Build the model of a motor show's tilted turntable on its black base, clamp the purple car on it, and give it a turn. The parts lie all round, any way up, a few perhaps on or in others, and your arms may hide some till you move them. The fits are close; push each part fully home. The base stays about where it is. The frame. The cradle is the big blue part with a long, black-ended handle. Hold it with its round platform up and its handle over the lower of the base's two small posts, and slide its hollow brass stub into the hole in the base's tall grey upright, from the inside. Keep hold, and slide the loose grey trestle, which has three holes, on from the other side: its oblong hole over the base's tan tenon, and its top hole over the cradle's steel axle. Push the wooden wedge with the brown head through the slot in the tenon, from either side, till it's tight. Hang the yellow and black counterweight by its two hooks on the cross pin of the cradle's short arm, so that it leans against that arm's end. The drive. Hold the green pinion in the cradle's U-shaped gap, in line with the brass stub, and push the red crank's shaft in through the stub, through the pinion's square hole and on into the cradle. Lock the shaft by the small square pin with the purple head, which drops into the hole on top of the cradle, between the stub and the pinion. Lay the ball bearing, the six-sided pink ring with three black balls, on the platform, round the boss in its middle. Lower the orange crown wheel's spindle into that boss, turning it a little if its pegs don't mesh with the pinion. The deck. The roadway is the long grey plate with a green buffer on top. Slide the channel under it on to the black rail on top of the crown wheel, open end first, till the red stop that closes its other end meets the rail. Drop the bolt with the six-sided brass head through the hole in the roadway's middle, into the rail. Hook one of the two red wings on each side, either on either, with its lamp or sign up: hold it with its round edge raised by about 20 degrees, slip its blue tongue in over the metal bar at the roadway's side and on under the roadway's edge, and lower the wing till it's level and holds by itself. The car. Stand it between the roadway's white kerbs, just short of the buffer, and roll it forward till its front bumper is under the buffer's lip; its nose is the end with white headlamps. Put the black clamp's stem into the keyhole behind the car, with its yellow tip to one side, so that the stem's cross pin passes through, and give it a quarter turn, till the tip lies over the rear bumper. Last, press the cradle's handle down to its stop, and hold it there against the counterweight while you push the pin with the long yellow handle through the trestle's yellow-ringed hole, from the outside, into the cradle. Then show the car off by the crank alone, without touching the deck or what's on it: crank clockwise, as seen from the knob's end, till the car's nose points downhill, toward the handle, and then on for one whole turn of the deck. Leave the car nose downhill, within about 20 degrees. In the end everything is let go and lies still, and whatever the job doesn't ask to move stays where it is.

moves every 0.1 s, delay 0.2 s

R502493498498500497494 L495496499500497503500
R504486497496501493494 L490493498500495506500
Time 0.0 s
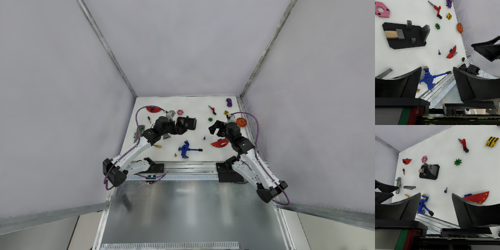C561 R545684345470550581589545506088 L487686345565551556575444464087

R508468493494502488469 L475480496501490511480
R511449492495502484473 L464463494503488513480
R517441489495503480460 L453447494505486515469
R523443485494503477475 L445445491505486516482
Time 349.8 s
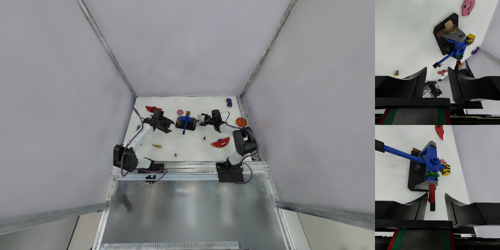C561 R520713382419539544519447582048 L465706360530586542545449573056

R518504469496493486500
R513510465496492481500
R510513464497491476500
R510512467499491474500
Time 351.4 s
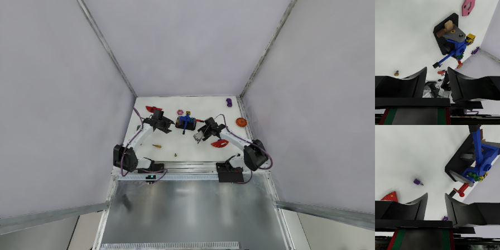C561 R528720354457586527450452573048 L465706360530586542545449573056

R513511481504485473500
R514513480504484472500
R515516481503484472500
R515516482503484472500
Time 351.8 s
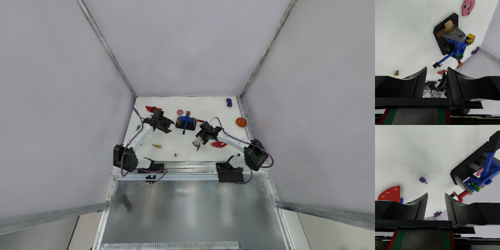C561 R527722349471592528432460561048 L465706360530586542545449573056

R516516484504484472500
R517516485503484473500
R517513488502487477500
R519513489501489478500
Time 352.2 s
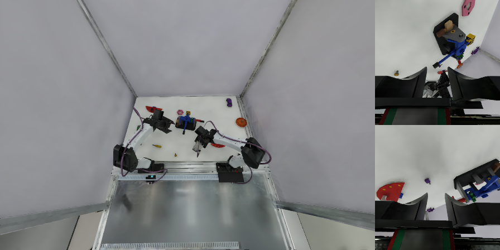C561 R527725345485594529416472547048 L465706360530586542545449573056

R519514490501489479500
R518514489501489479500
R519515490501488479500
R520515491501488479500
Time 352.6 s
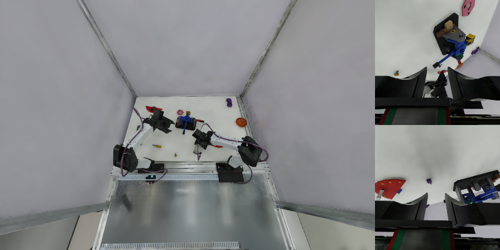C561 R527727343494595532409482538048 L465706360530586542545449573056

R521514492500491482500
R520511493499494485500
R519509494498496488500
R518508493498497489500
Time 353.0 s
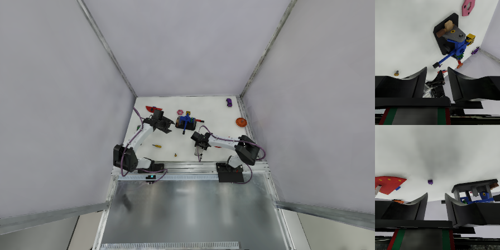C561 R527729343500594534405490530048 L465706360530586542545449573056

R517508493498497489500
R517508493498497490500
R516507493498498491500
R512505493498498493500
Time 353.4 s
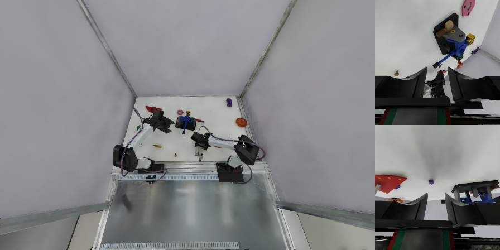C561 R528730343503594535404492528048 L465706360530586542545449573056

R507502496498499496500
R502501498
hold
hold
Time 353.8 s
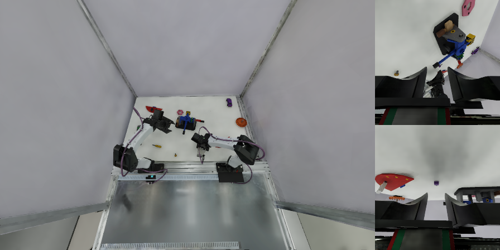C561 R532731341508594533404499526048 L465706360530586542545449573056

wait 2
R500506503
R501512506
R501517508
R499518510
R496511509501500503500
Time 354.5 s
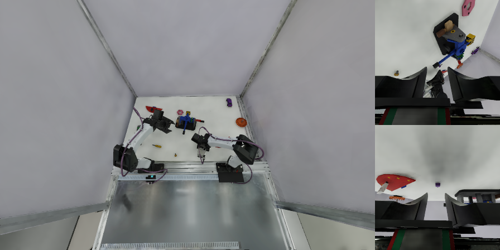C561 R533734341511594532403503526048 L465706360530586542545449573056

R494508509501500504500
R494507508501500504500
R495507507501500504500
R496508505500500503500
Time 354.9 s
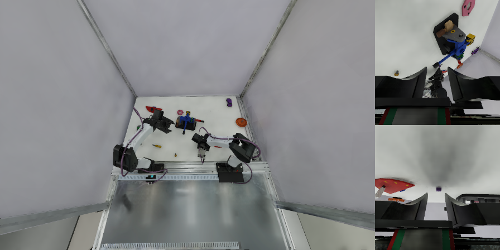C561 R533737343511594532403503526048 L465706360530586542545449573056

R496508505500500504500
R496507505501500504500
R496507505501501504500
R496506504500500503500
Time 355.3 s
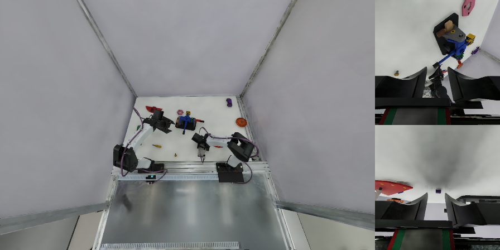C561 R534739344511594532403503526048 L465706360530586542545449573056

R495505505500500503500
R495505505500501504500
R495503504500501504500
R495502504501501504500
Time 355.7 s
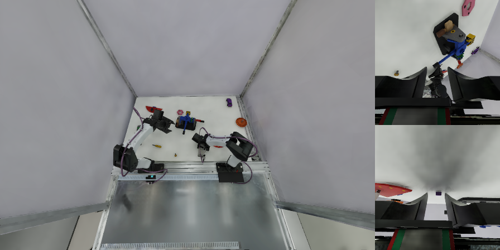C561 R534741344512594532403503525048 L465706360530586542545449573056

R496502503500500504484
R496502502500500503484
R496502502500500503489
R496501501
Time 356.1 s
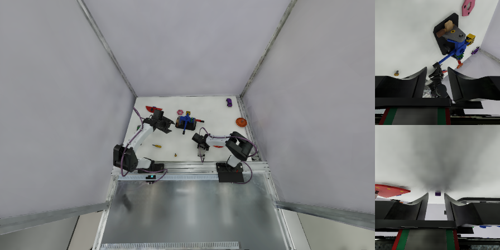C561 R533741345511594532403502526038 L465706360530586542545449573056

R497501501
hold
R500500500500500501468
R500500500500500500468
